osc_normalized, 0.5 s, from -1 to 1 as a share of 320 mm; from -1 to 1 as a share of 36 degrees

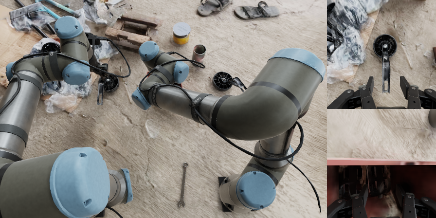R 481 -46 61, 3 -26 -96, 13 -95 27, 57. L 475 267 200, 10 1 -100, -8 -100 -2, 56. Camera -41 -8 999, 41 -1 -91, -3 -100 -1

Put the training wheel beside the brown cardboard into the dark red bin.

[0.000, 0.000, 0.265, 0.000, 0.000, 0.000, -0.29, 0.000, 0.000, 0.000, 0.000, 0.000, 0.000, -0.28]
